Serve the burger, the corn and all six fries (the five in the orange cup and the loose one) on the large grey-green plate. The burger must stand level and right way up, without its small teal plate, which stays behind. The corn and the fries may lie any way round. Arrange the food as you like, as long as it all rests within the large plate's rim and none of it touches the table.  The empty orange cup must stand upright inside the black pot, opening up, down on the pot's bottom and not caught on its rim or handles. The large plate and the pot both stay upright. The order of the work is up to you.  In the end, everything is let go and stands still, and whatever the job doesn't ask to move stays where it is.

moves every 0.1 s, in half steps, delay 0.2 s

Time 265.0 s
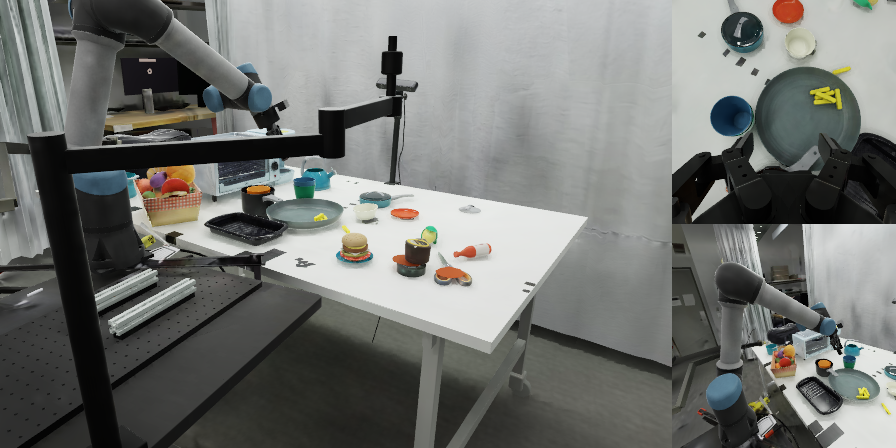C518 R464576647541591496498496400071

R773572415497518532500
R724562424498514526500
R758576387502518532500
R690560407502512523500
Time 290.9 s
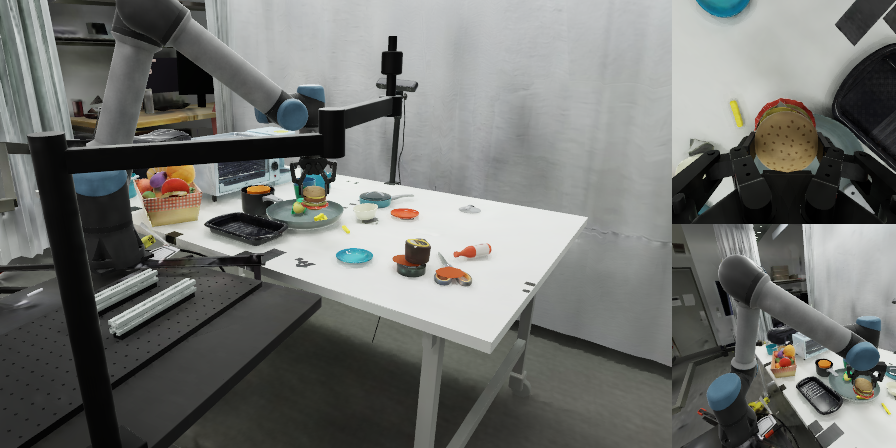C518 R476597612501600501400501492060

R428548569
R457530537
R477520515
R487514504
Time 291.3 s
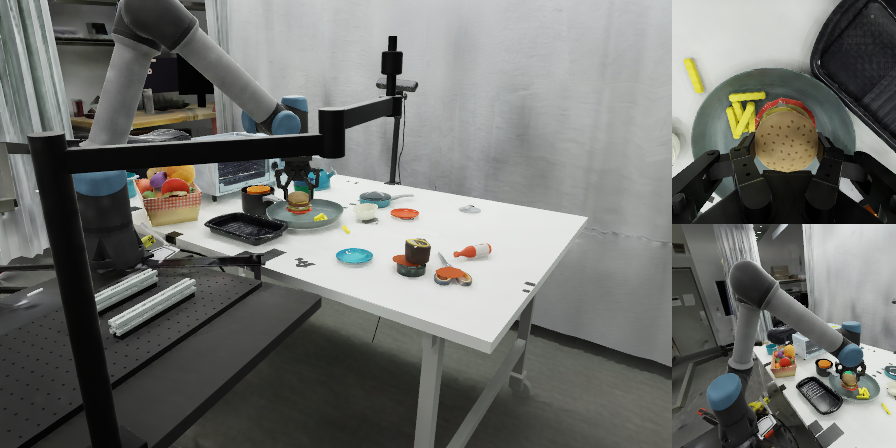C518 R467603622500600501400501492060

R491510500
R494508499
R496506498
R499504497
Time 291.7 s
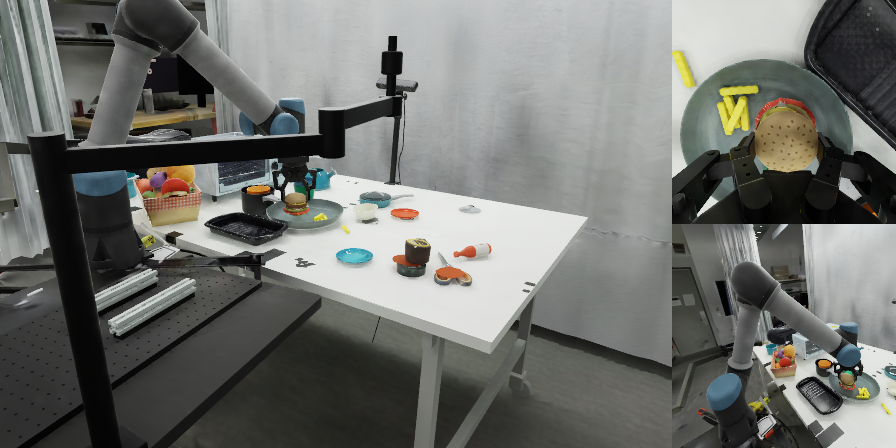C518 R465604623500600501400500492060

hold
hold
hold
hold
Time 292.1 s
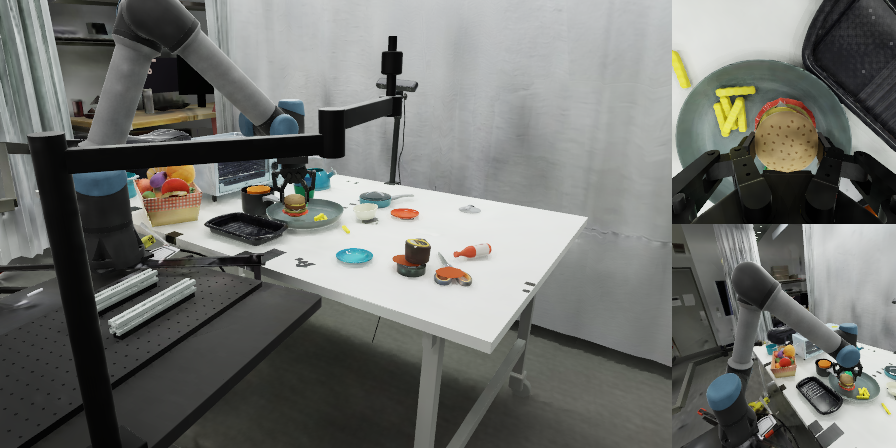C518 R465605623500600501400500492060

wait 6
R501510503498498499490
R500522504
R502534505
R501536507
R499528506
R498520504
R496512503499500502525
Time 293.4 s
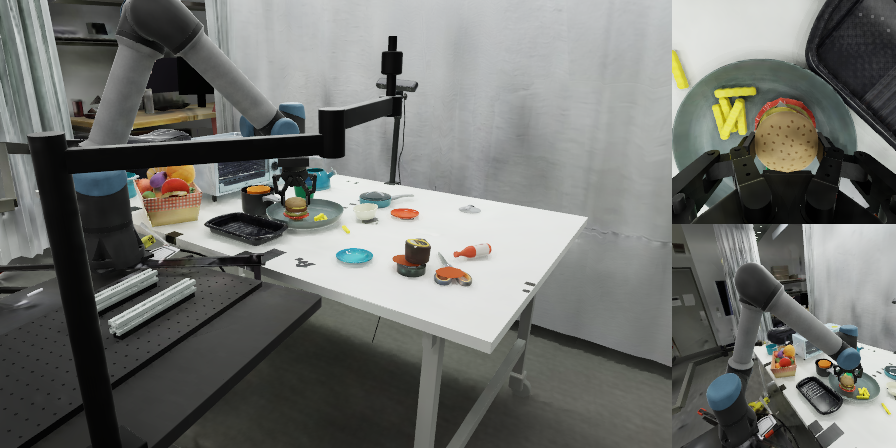C518 R465608623500600500400500492060

R495508502499500502525
R495506502499500502525
R496504503499500502525
R496504503500500500524
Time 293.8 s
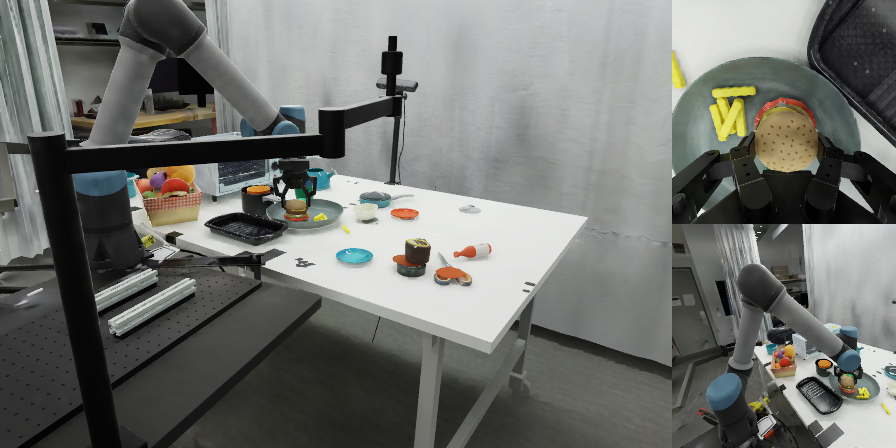C518 R465610623500600500400500492060

R499502502500500500510
hold
hold
hold
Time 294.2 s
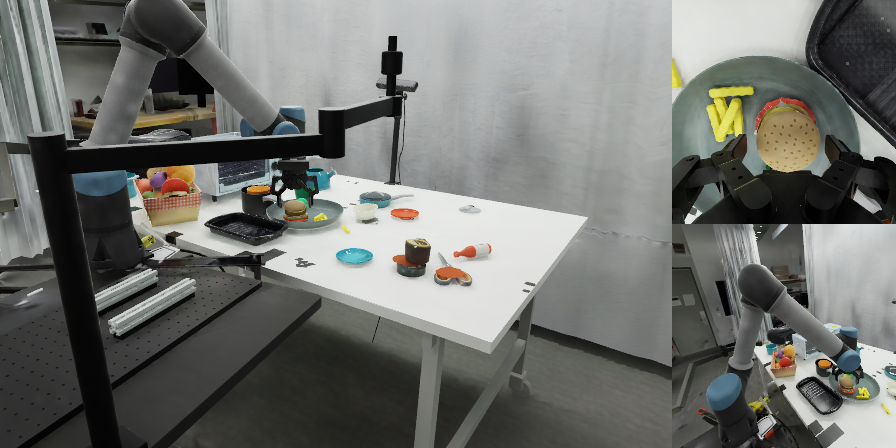C518 R465610624500600500400500492085

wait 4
R500480500
R501460498
R517432493500490500487
R536410487500480500487
R557404479500470500471
R576404473500462500471
R574418472500464500470
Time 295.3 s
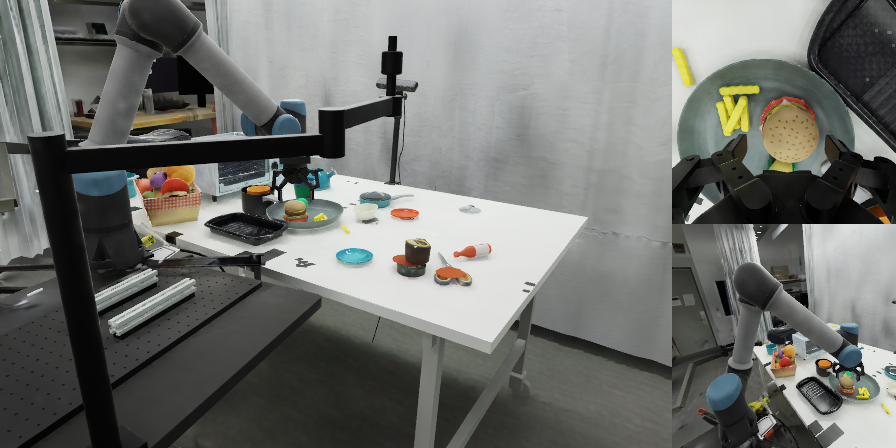C518 R467602623500600500401500487077

R569432474500466500476
R550452480500476500484
R531468487500484500492
R518480491500492500500
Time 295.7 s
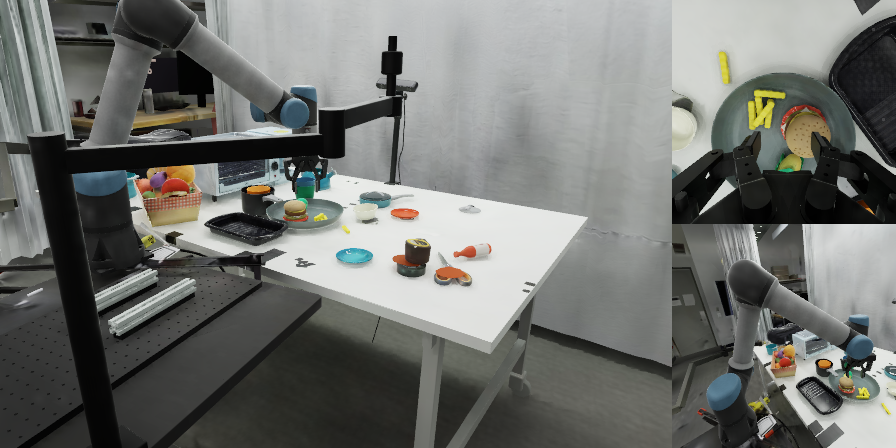C518 R476593620500600500404499472049

R510488494
R506492496
R504494497
R504494497
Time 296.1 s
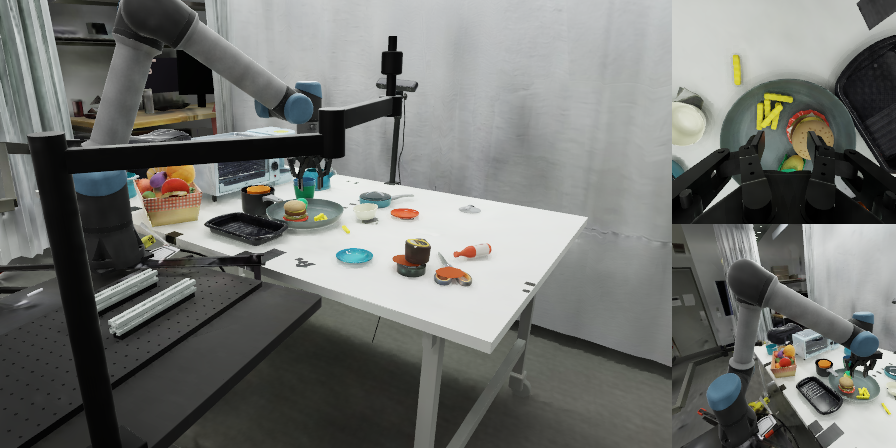C518 R478592619499600499405499469047

R501496498
hold
hold
hold
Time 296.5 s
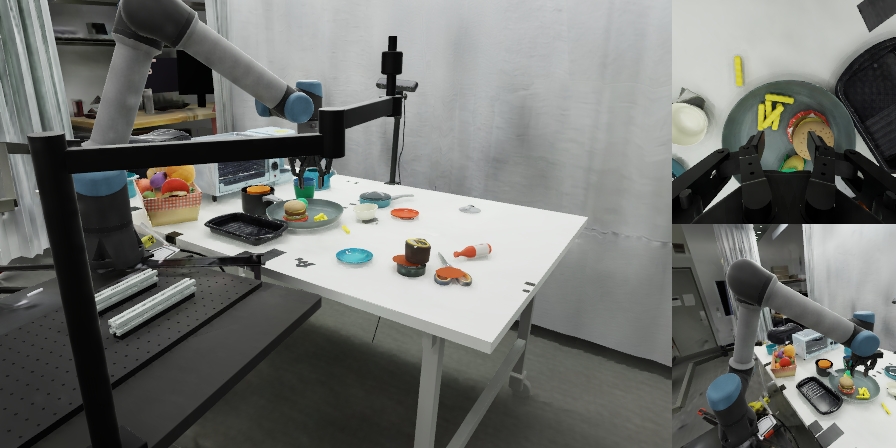C518 R478591619500600500405499469047

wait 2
R533518492
R604560471
R672602443
R688618433
R650598441
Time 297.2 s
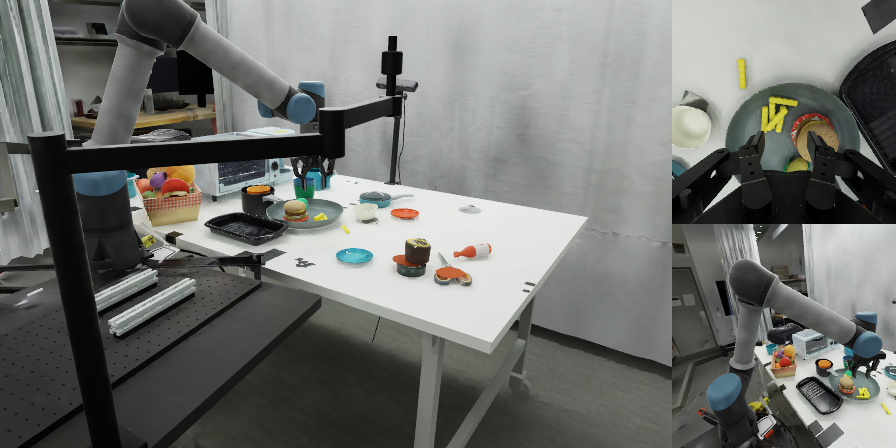C518 R488596616500600500405500469047

R599570458
R555542476
R527524487
R514514494
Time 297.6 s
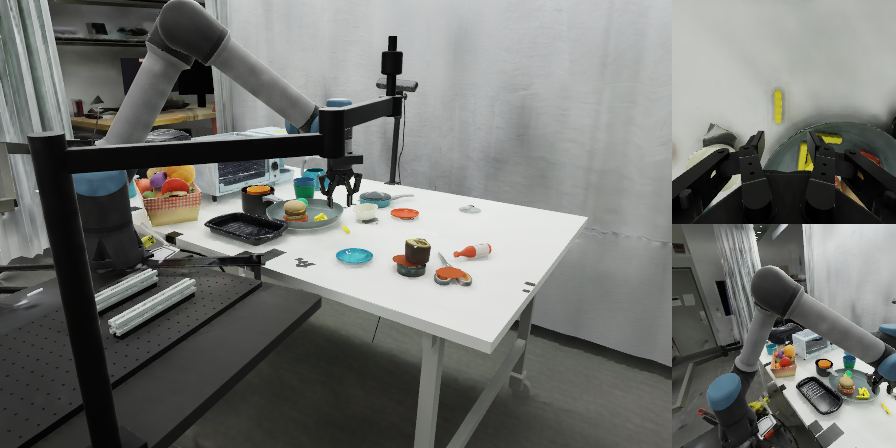C518 R502605611500600500405500469047

R505508498
hold
hold
R496498503
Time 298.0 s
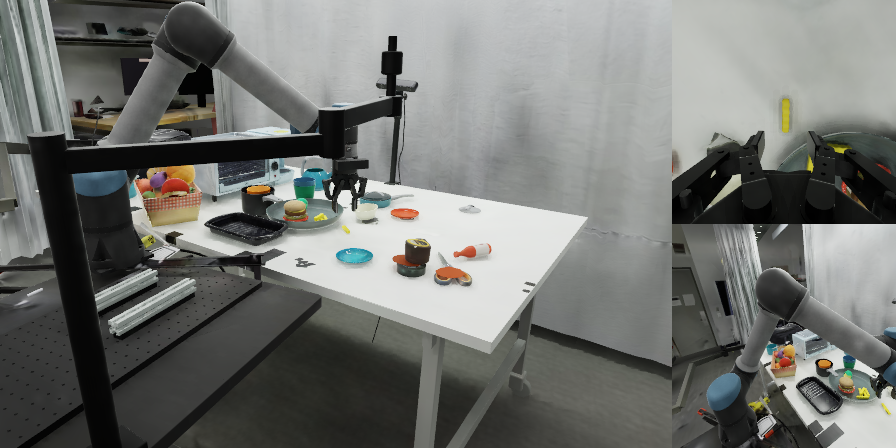C518 R504607610500600500405499469047

R496496503
R496496503
R496496503
R496496503
R497496501
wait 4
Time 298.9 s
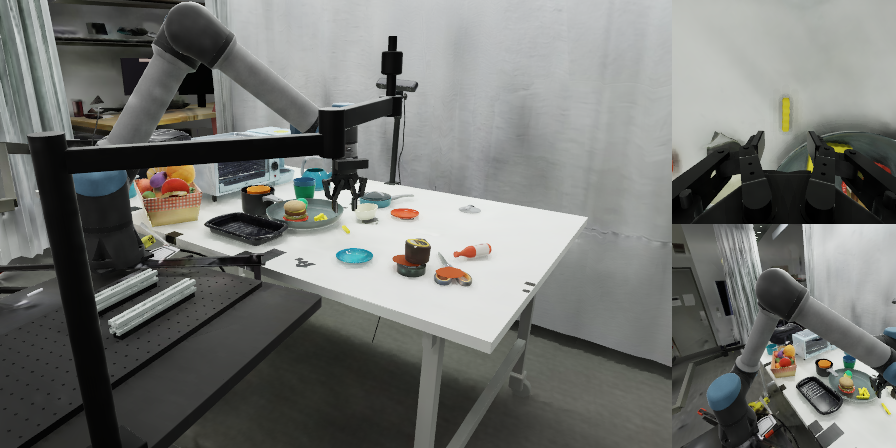C518 R504606610500600500405500469047

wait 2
R500514496
R501526494
R503536490
R504546488
R504546488
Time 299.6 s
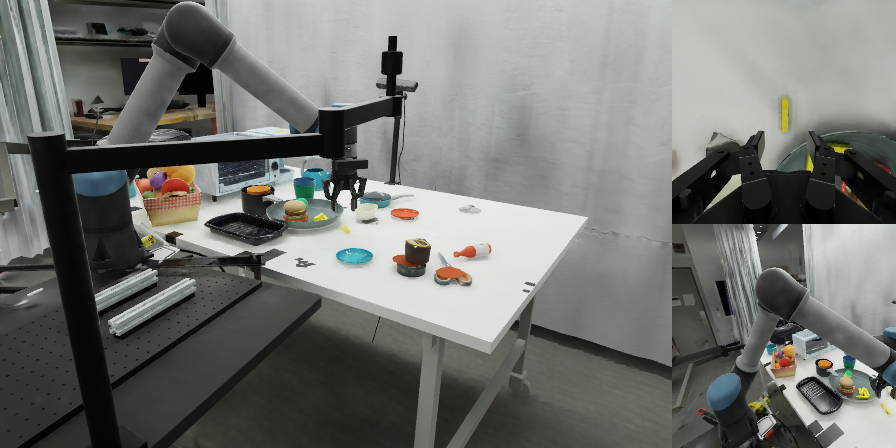C518 R503608610500600500405500469047

R504548487
R504550487
R505552485
R505554485503500499500
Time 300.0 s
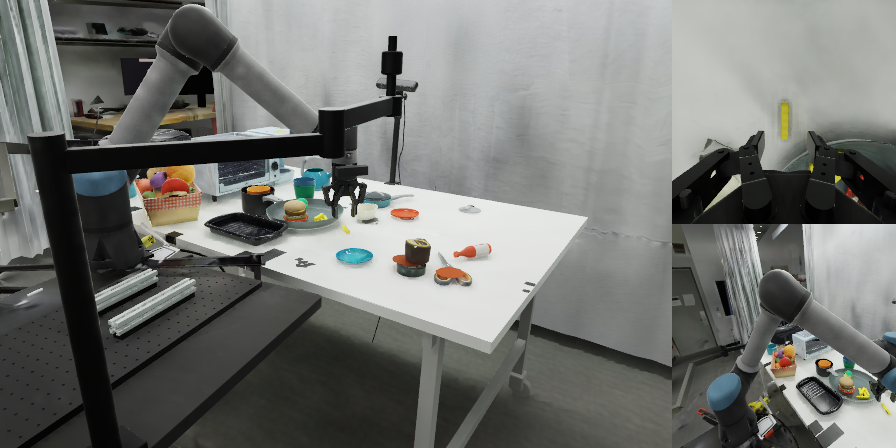C518 R504613608500600500405500469047

R504550487
R505538489
R504528493
R503518495500500500460
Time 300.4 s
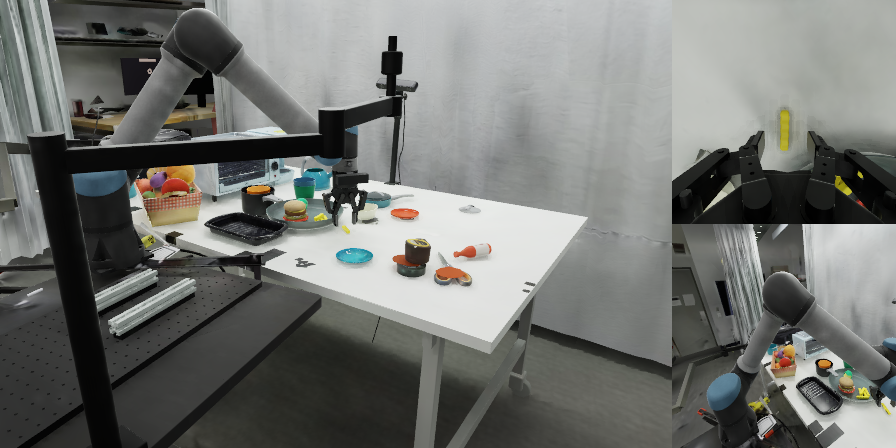C518 R504618607500600500405500469047

R502512496499500502460
R502510496499500502460
R502508496
R504506497500500500461
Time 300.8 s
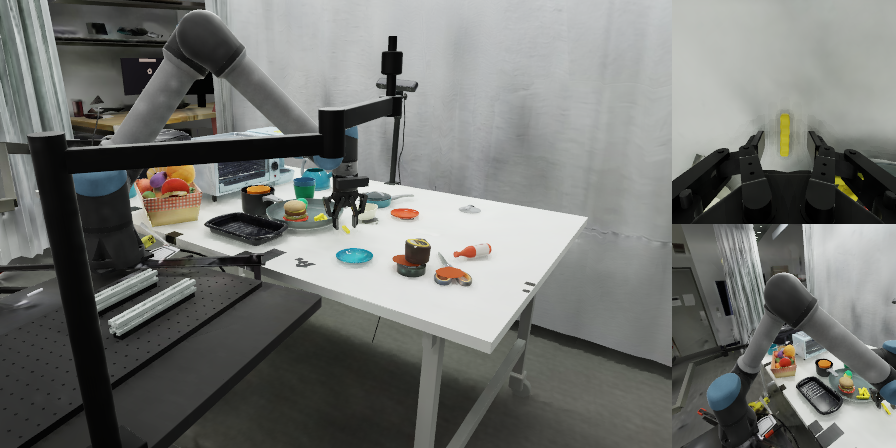C518 R504619607500600500405500469032

R503504499500500500475
R503502499500500500489
R503500499500500500490
R500500500500500500490
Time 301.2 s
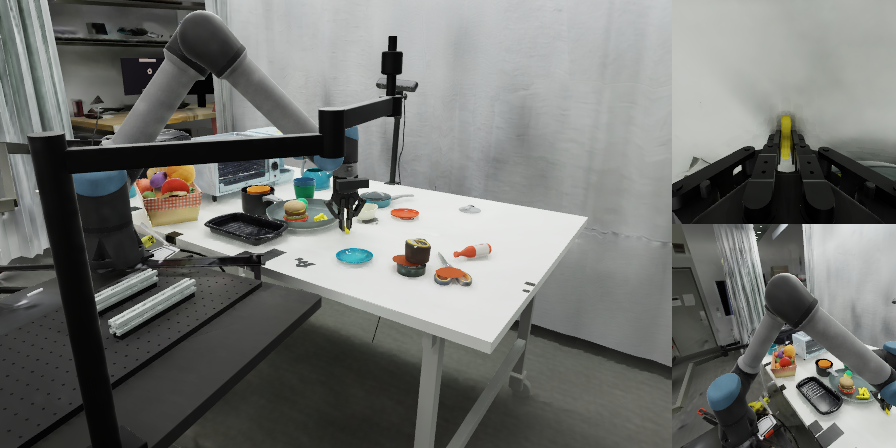C518 R504620607500600500405500469010

R500500500
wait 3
R499478502
R499454502
R486428524500488500490
R473406545501474498490
R460398567501460498490
R449396584501450498490
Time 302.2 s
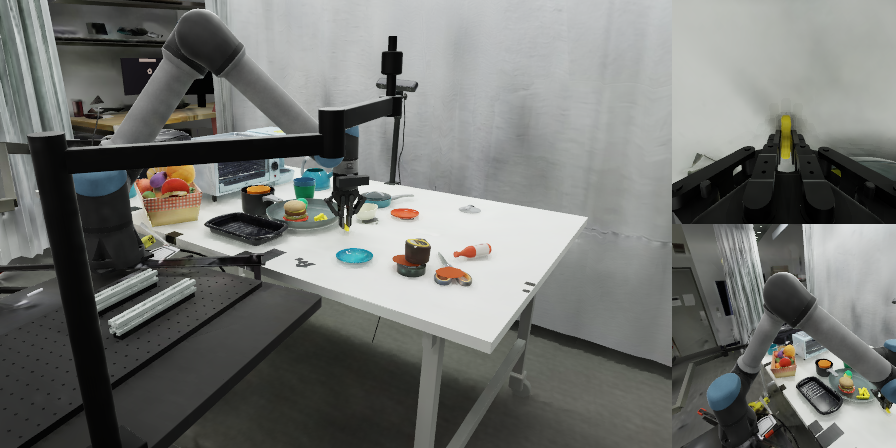C518 R503615607499600500406499467010

R444398595501446498490
R442402598501444498490
R447414588501450498490
R455426576501456498490
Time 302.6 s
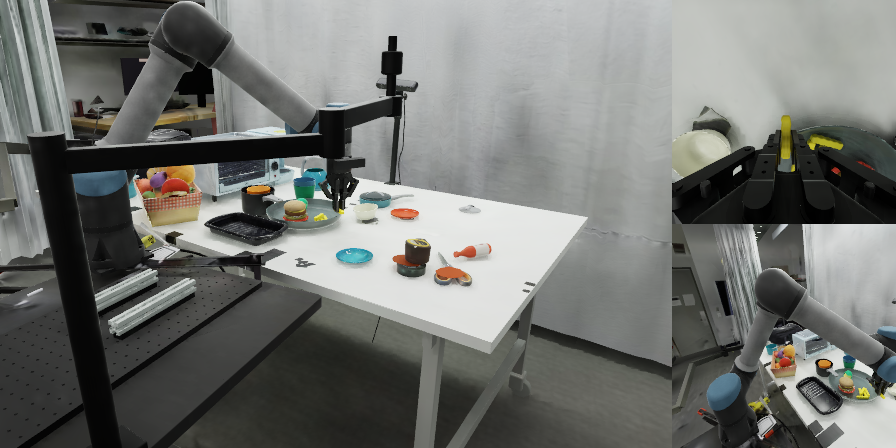C518 R497603618499600500416499446010

R468444555501470498490
R479460537501480498490
R487472522501490498490
R494480513
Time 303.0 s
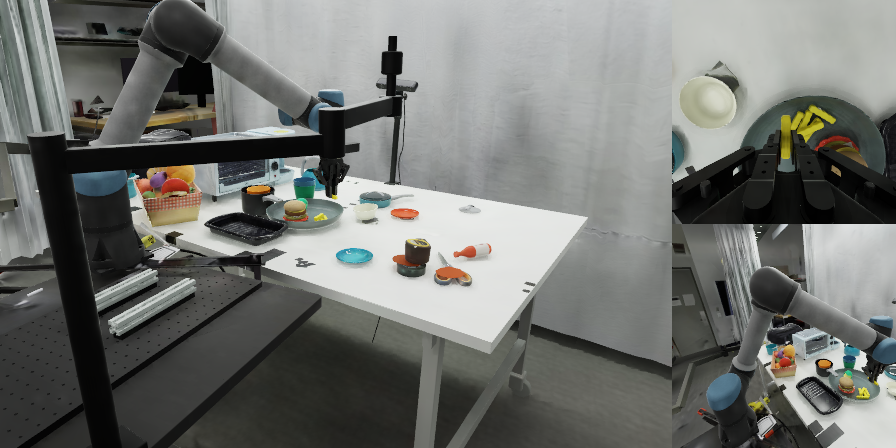C518 R493597625499600500424499434010

R496484509
R497488505
R499488506
R500492504
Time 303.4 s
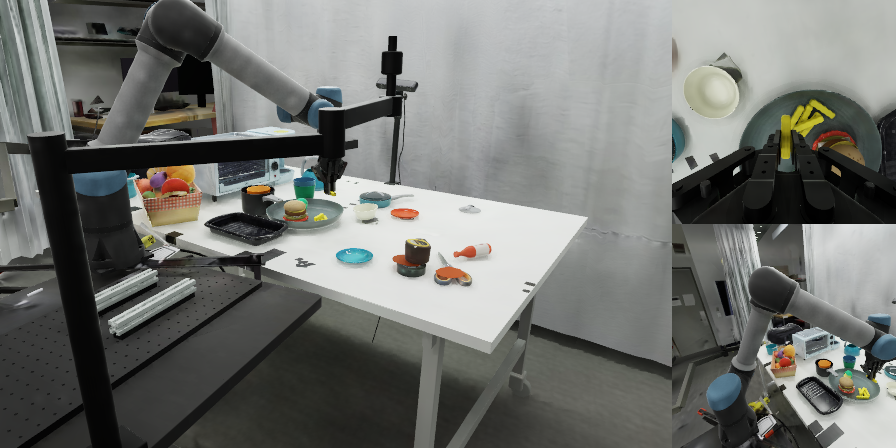C518 R492596626499600500425500433010

R499496502
hold
hold
hold
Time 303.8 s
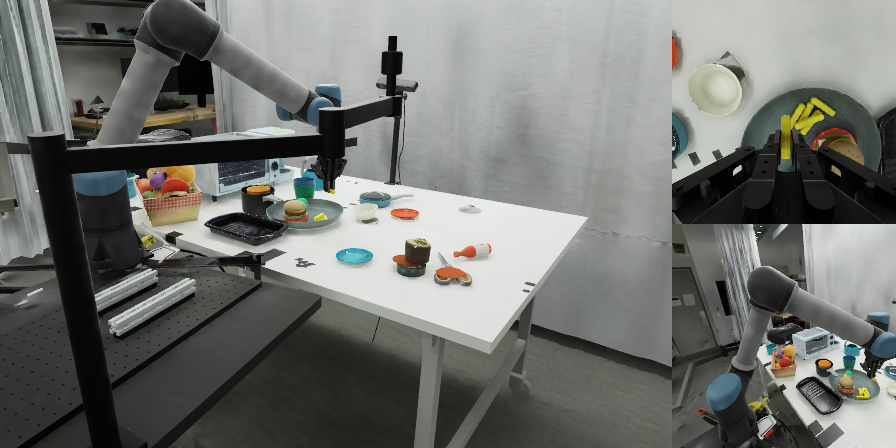C518 R492595627500600500426500433010

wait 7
R496510507499498502490
R490516515499496502490
R487524522
R484524528500494500490
R484526532500492500490
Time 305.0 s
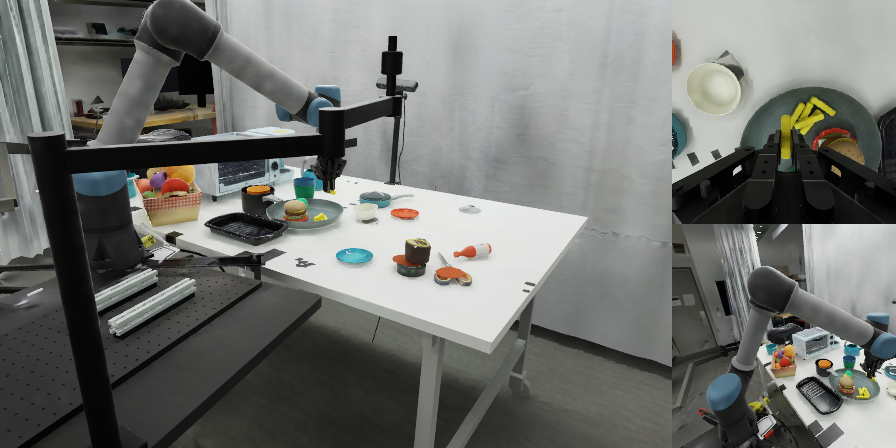C518 R491596627499600500426500433010

R483528534500492500490
R480530535500492500490
R479532537500492500490
R479532537500492500490
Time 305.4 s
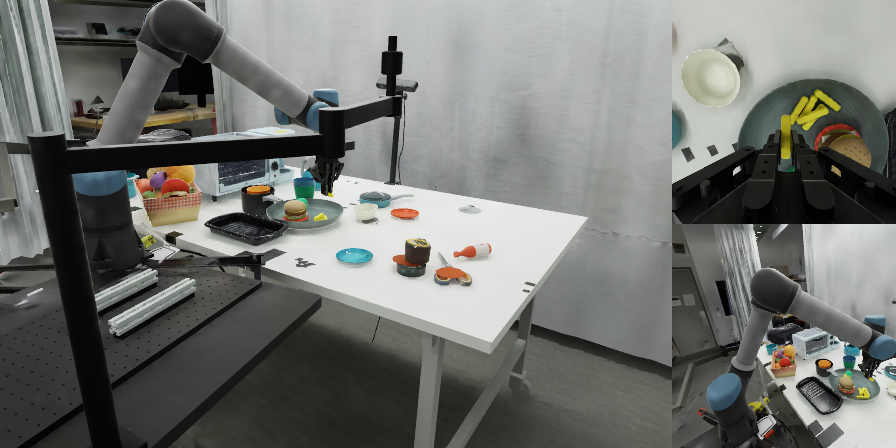C518 R489599631499600500428500431010

R479532537500492500490
R481528533500492500490
R482530531500492500490
R484534528500494500490
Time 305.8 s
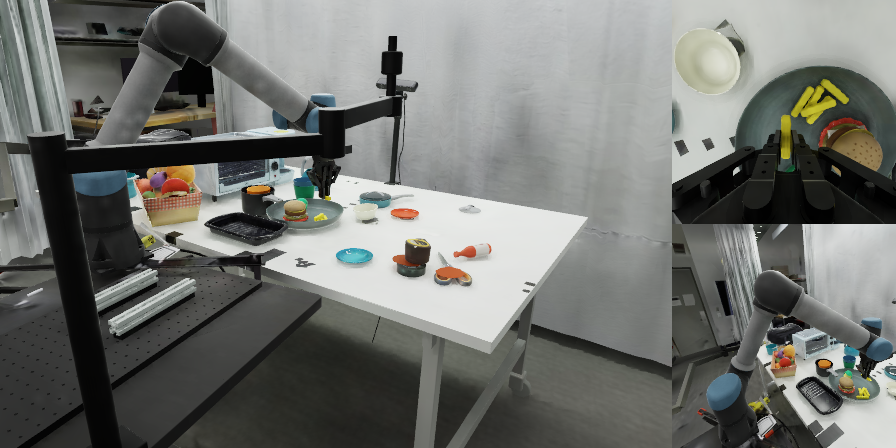C518 R487603635499600500430500429010

R484536528500494500490
R485540526500494500490
R485542526500494500490
R485544526500494500490
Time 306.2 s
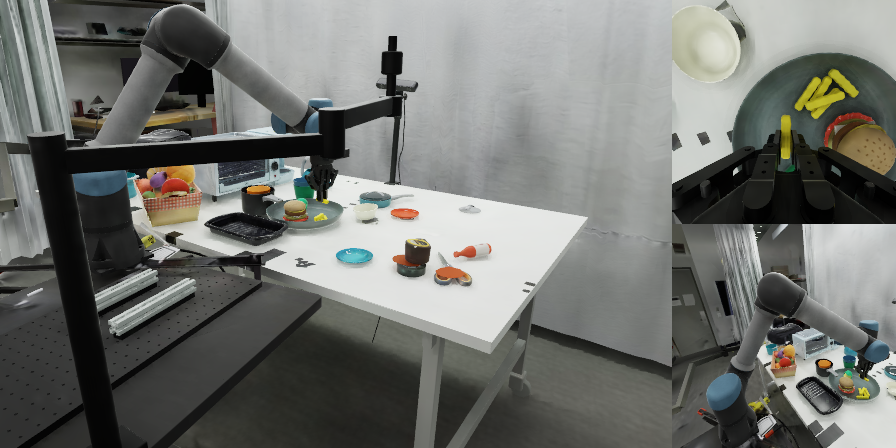C518 R485607638500600500431500427010

R487534521
R490536515
R493538510
R495544506
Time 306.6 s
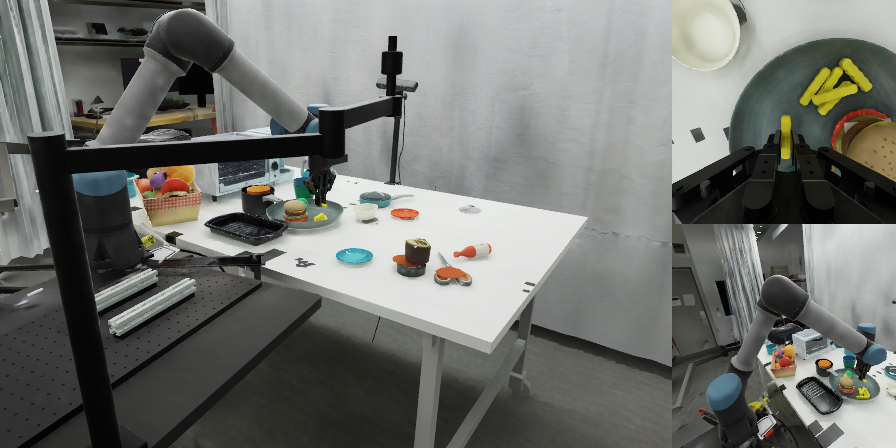C518 R484611640500600500433500426010

R496536504
R496528503
R496518503
R496510503500498500514
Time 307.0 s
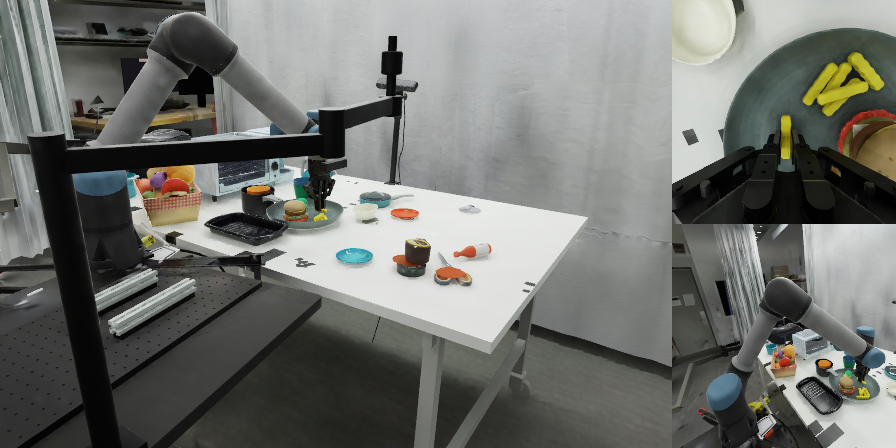C518 R483616640500600500433500426010

R496506503500498500514
R496504503500498500514
R498502504499498502514
R499502502499500502511
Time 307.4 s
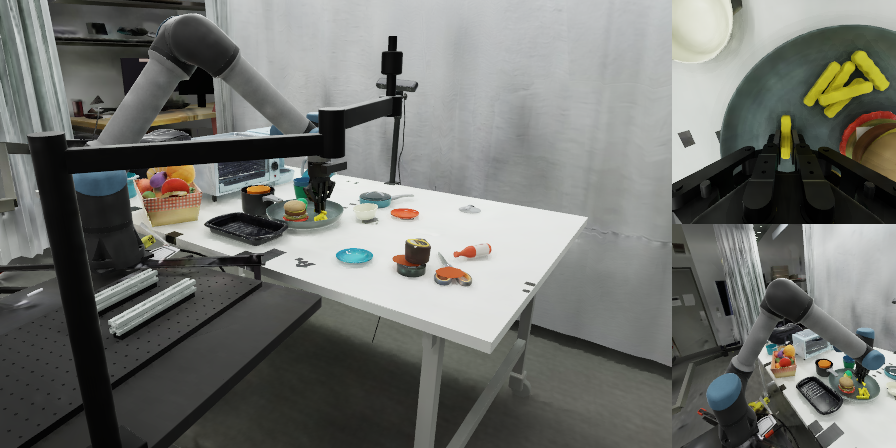C518 R483617641500600500433500426013

hold
hold
hold
R502496501
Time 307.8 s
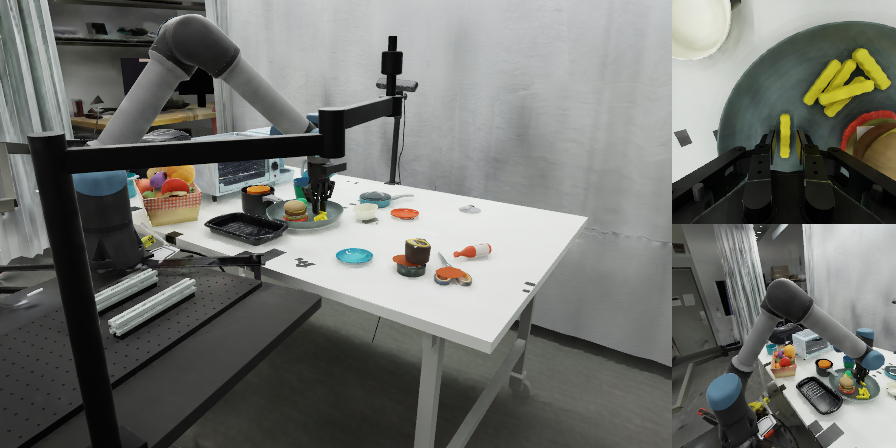C518 R483617641499600500434499425024

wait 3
R502472501
R500448500
R498406504
R495370506
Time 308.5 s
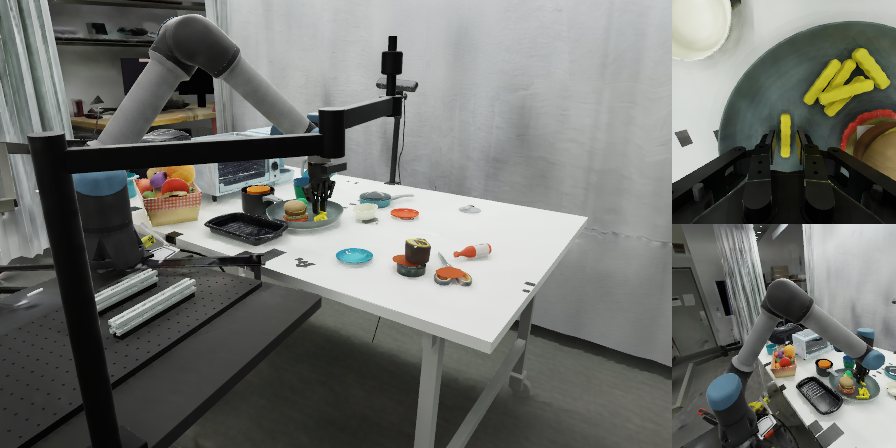C518 R483616641499600500433499426024

R479348519501500498525
R464336531501500498525
R448336546501500498540
R439340555501500498540
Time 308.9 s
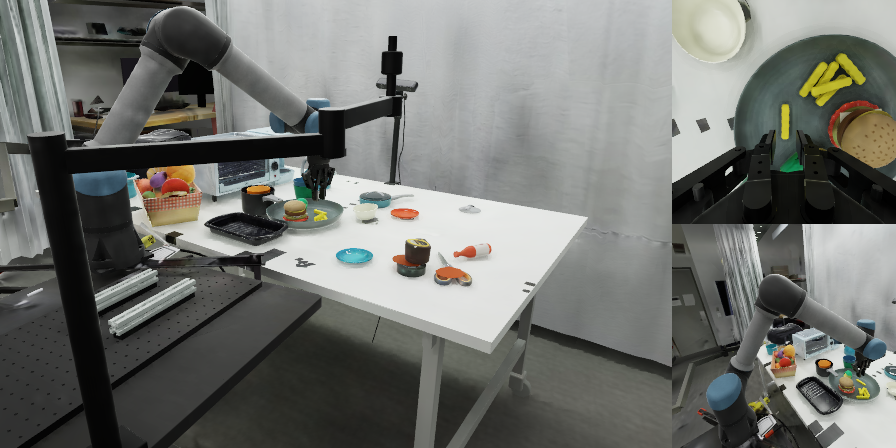C518 R482601642499600500433499426024

R441362551501498498540
R447382547501498498539
R462416532500498500528
R476444521500500500521
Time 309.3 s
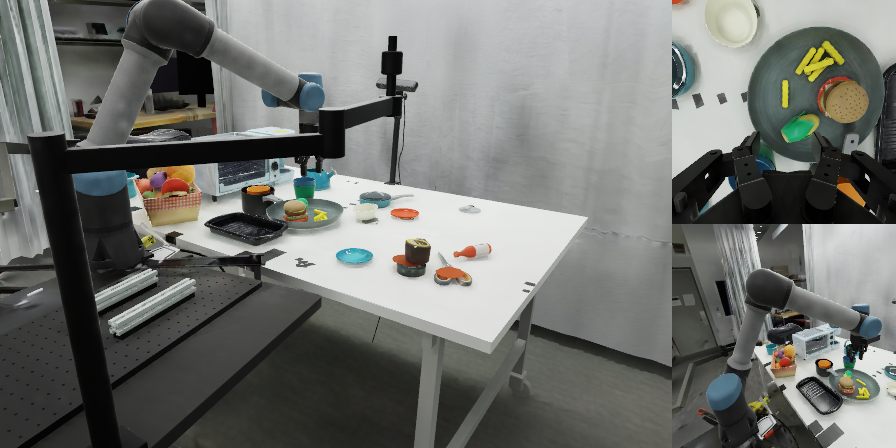C518 R474582649499600500433499425066

R487468512500500500516
R493482505501500498505
R496488503
R497492501
